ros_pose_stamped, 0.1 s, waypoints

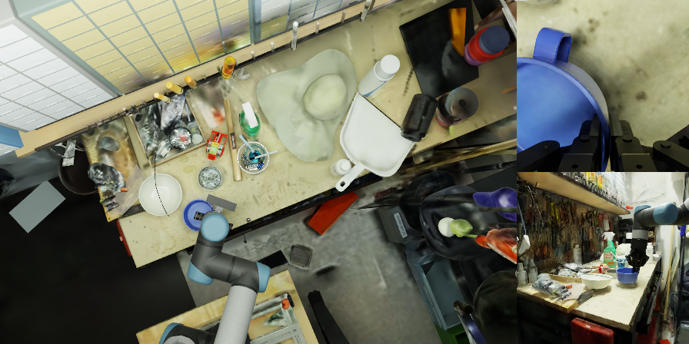R 421 -123 59, 8 10 -99, -66 -74 -13, 5. Camera 411 -288 1550, 7 -2 -100, -38 -93 0
pose: {position: {x: 0.4207, y: -0.1231, z: 0.0589}, orientation: {x: -0.932, y: 0.356, z: -0.018, w: 0.061}}
gripper: {position: 0.0051}

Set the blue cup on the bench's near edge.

pose: {position: {x: 0.4216, y: -0.1235, z: 0.0663}, orientation: {x: -0.933, y: 0.356, z: -0.021, w: 0.056}}
gripper: {position: 0.0002}
